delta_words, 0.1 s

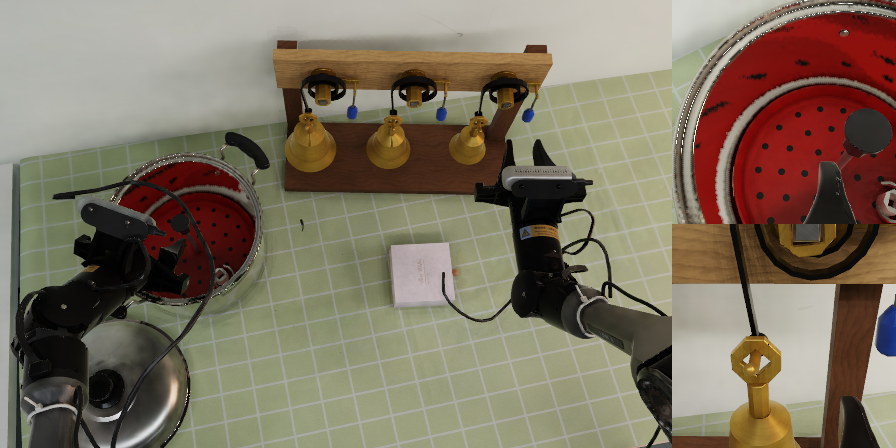R 261 827 406, 1 18 98, 100 -2 -1, 32. L -229 813 269, 25 72 65, 93 1 -36, 47. Camera 987, 0 94 34, 100 0 0

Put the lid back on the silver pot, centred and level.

R tipaway 0 open 1 L up 2 near 6 tipaway 0 open 1
